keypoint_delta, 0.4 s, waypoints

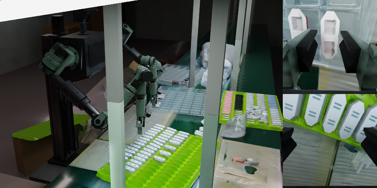R -1 762 1514, 0 100 0, -17 0 -98, 73. L 92 806 2018, 6 97 24, -26 24 -93, 28. Camera 846, 0 34 94, 100 0 0

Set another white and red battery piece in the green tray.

R502500501500500505499500496 L500485500502499503500502495
